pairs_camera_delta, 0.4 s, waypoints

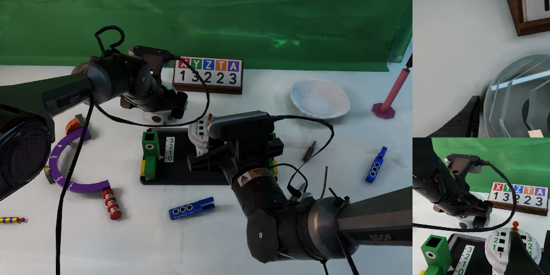R 26 -16 570, -27 -58 77, 96 -17 22, 27. L -98 -69 751, 13 14 98, 97 21 -16, 80. Camera 537, 3 -67 -75

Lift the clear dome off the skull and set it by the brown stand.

R: position x=-6 y=-1 z=+2 rotation rx=+1.0 ry=+0.7 rz=-0.6 grip=-1 | L: position x=+0 y=-1 z=+0 rotation rx=+0.1 ry=+0.0 rz=+0.0 grip=-12
